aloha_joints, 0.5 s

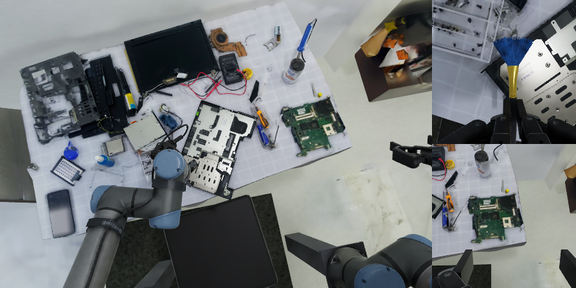R joints -73 -53 -113 -76 81 15, 371 -455 424, 49 -2 -87, -2 -100 1, 88. L joints -105 -100 -117 -54 90 -40, 431 126 92, -1 0 -100, 40 -91 0, 8. Camera 322 30 1111, 19 -4 -98, -19 -98 0
[-1.840, -1.739, -2.039, -0.939, 1.574, -0.701, 0.10, -1.269, -0.922, -1.972, -1.325, 1.410, 0.267, 1.00]

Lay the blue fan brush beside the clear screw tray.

[-1.531, -1.634, -2.166, -0.915, 1.575, 0.035, 0.00, -1.269, -0.922, -1.972, -1.325, 1.410, 0.267, 1.00]
